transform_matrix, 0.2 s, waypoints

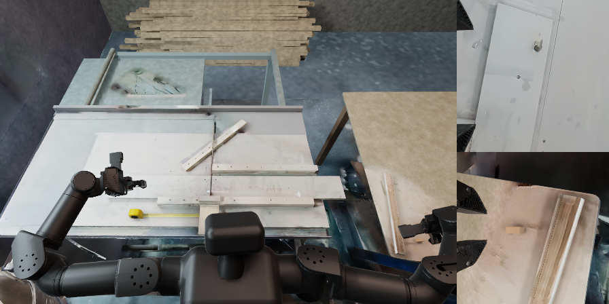R 208 -848 116, 4 -45 -89, 100 9 0, 35. L 389 446 165, 34 7 -94, 20 -98 0, 108. Camera -108 4 1191, 56 0 -83, 1 -100 0
right matrix: -0.084 0.996 0.039 0.208 0.887 0.093 -0.453 -0.848 -0.454 -0.004 -0.891 0.116; gripper: 0.035
left matrix: 0.919 0.203 0.337 0.389 0.190 -0.979 0.069 0.446 0.344 0.000 -0.939 0.165; gripper: 0.108

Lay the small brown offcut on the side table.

done
